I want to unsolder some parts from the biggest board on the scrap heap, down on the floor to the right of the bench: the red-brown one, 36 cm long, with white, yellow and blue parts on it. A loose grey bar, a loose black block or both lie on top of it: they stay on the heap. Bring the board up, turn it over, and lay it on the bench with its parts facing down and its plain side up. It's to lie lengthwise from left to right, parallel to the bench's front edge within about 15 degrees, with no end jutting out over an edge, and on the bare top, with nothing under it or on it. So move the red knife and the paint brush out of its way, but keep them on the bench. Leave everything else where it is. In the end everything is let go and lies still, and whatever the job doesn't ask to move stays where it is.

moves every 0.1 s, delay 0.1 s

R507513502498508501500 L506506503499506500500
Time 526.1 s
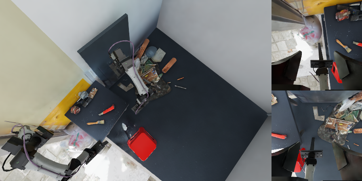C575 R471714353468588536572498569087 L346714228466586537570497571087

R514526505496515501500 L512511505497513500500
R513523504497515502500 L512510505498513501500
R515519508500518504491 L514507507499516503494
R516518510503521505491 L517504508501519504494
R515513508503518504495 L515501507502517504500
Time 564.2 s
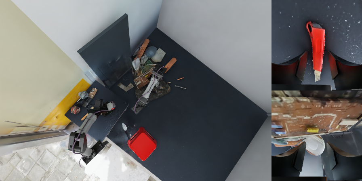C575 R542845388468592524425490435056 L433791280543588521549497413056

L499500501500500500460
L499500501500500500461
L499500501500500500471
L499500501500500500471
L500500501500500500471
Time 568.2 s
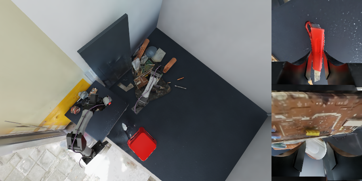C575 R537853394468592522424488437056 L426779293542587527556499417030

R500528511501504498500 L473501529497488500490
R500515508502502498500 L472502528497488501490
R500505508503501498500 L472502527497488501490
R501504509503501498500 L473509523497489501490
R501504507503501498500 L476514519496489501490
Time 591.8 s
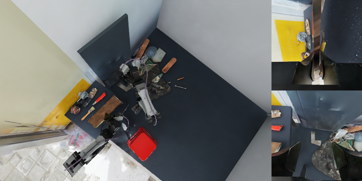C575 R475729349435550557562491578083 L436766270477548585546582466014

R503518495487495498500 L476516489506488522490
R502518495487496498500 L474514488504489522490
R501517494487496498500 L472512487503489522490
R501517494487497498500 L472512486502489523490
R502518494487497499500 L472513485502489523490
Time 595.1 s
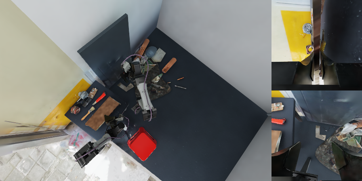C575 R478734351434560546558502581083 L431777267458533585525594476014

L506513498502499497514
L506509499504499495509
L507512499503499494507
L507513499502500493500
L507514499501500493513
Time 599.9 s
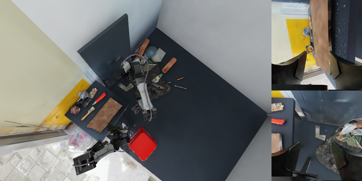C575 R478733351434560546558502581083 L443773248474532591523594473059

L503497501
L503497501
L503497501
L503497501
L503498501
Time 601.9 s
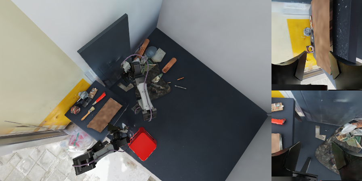C575 R478733351434560546558502581083 L443772248474532591524594474059

done
